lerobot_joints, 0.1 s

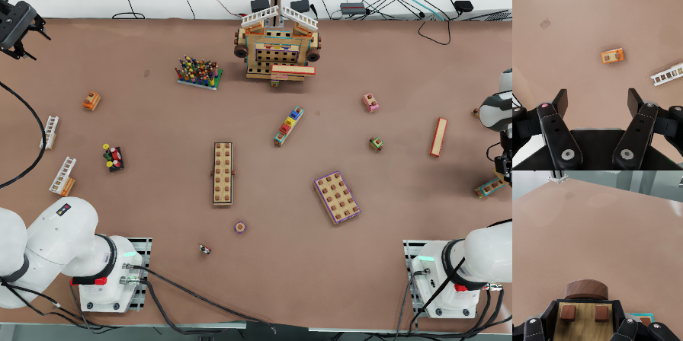R joints -3 18 -19 -136 -33 114 155, 272 -780 84, -67 -35 -66, -45 89 -1, 64. L joints 57 7 -37 -110 -4 122 142, 582 707 308, 14 -8 -99, -85 50 -16, 70. Camera -49 58 1044, 33 1 -95, 1 -100 -1
{"right_j1.pos": -3.3, "right_j2.pos": 17.5, "right_j3.pos": -18.7, "right_j4.pos": -135.5, "right_j5.pos": -32.9, "right_j6.pos": 114.5, "right_j7.pos": 154.6, "right_grip.pos": 72, "left_j1.pos": 56.9, "left_j2.pos": 7.1, "left_j3.pos": -37.4, "left_j4.pos": -110.1, "left_j5.pos": -3.7, "left_j6.pos": 121.6, "left_j7.pos": 141.8, "left_grip.pos": 79}

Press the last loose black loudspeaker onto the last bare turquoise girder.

{"right_j1.pos": -2.5, "right_j2.pos": 20.2, "right_j3.pos": -18.5, "right_j4.pos": -134.8, "right_j5.pos": -33.1, "right_j6.pos": 114.7, "right_j7.pos": 156.7, "right_grip.pos": 26, "left_j1.pos": 56.9, "left_j2.pos": 7.1, "left_j3.pos": -37.4, "left_j4.pos": -110.1, "left_j5.pos": -3.7, "left_j6.pos": 121.6, "left_j7.pos": 141.8, "left_grip.pos": 79}
